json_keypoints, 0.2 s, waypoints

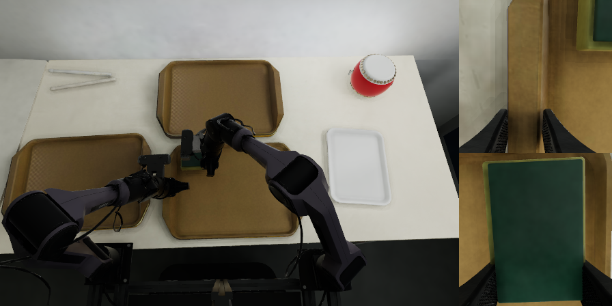R 316 51 45, -3 23 -97, 100 5 -2, 56. L 217 166 38, 25 -7 -96, 7 -99 9, 27. Camera -12 -13 942, 36 -1 -93, 3 -100 2
{"right": {"points": [320.1, 23.2, 161.6, 277.9, 48.9, 45.8, 354.2, 52.4, 44.0]}, "left": {"points": [186.3, 174.4, 153.9, 218.4, 142.2, 40.3, 215.0, 189.1, 35.9]}}

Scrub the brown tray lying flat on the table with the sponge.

{"right": {"points": [322.9, 28.8, 158.6, 302.9, 56.3, 42.2, 338.3, 58.5, 42.0]}, "left": {"points": [186.0, 174.5, 153.9, 217.1, 155.8, 39.1, 215.7, 175.7, 37.2]}}
